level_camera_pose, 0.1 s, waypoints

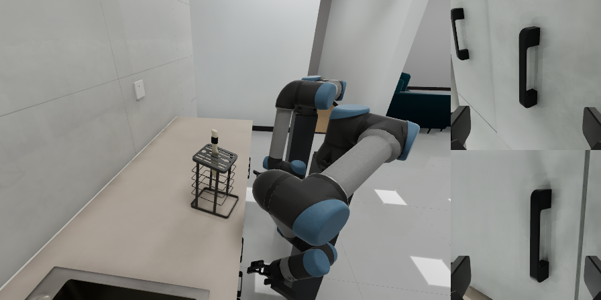R 207 732 1104, -66 0 75, -75 1 -66, 85. L 125 852 510, -59 75 29, -76 -64 11, 85. Camera 952, 0 48 88, 100 0 0
R552683526434500575425501434085 L531713378441575529424436511085

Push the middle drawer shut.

done
